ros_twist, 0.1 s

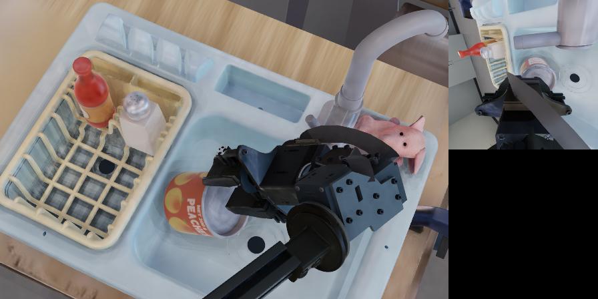R 309 -7 89, -9 74 -66, -7 -67 -74, 29. Camera 97 -110 708, 36 18 -92, 45 -89 0

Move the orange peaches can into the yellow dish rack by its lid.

twist: {linear: {x: -0.006, y: 0.034, z: -0.006}, angular: {x: -0.02, y: -0.09, z: 0.06}}
gripper: {position: 0.029}
